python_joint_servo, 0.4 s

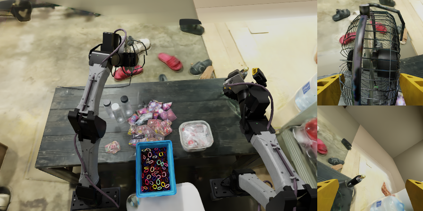R joints 0 58 44 8 11 -47, 369 -341 322, 98 -19 -10, -5 -67 74, 94. L joints -15 135 150 -59 3 -5, 580 147 261, 68 -23 -69, -22 -97 10, 75. Camera -109 25 935, 52 -2 -85, -8 -100 -2
right.servo_j([-0.003, 1.017, 0.768, 0.141, 0.190, -0.828])
right.gripper.move(0.094)
left.servo_j([-0.264, 2.364, 2.617, -1.023, 0.045, -0.095])
left.gripper.move(0.075)

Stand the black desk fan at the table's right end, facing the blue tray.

right.servo_j([0.071, 0.956, 0.629, 0.358, 0.210, -0.973])
left.servo_j([-0.378, 2.372, 2.610, -0.899, 0.039, -0.403])
left.gripper.move(0.034)
